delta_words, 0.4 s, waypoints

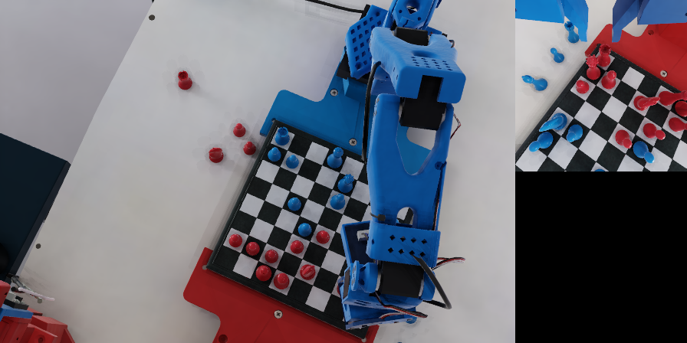R 117 648 39, -1 100 -6, -99 -1 -11, 15. Camera 725, 0 97 26, 100 0 0

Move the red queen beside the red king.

R right 4 down 3 away 10 tipaway 3 ccw 7 close 1
